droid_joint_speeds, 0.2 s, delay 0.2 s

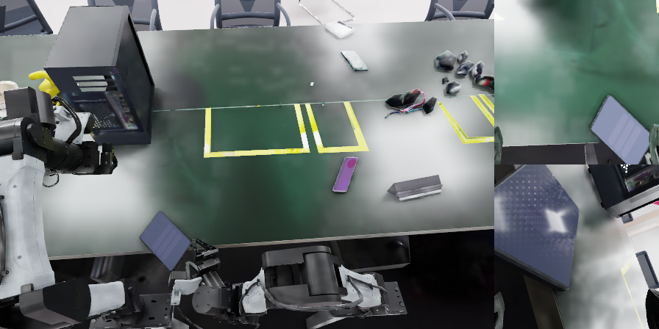R joints 90 132 55 54 55 -44, 135 158 33, 82 53 -21, 41 -29 86, 96. L joints 13 77 98 -84 5 12, 274 357 306, 46 1 -89, 0 -100 -1, 98. Camera -109 17 837, 56 -3 -83, -5 -100 0

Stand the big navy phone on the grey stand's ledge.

[-0.03, 0.11, 0.12, 0.01, -0.03, -0.02, 0.02, 0.00, 0.00, 0.00, 0.00, 0.00, 0.00, 0.00]
